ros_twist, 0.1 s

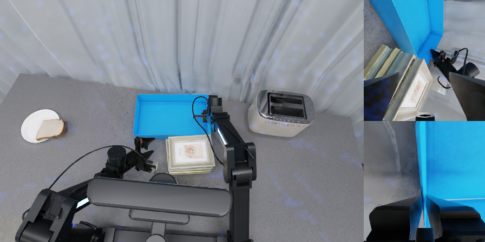R 573 -161 61, 53 6 -85, -5 100 3, 4. L 356 90 167, 69 -58 -43, 45 -13 88, 72. Camera 71 -45 1000, 44 2 -90, 7 -100 2

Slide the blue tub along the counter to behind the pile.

right_twist: {linear: {x: 0.002, y: -0.151, z: -0.001}, angular: {x: 0.00, y: 0.00, z: 0.00}}
right_gripper: {position: 0.000}
left_twist: {linear: {x: 0.000, y: 0.000, z: 0.000}, angular: {x: 0.00, y: 0.00, z: 0.00}}
left_gripper: {position: 0.072}
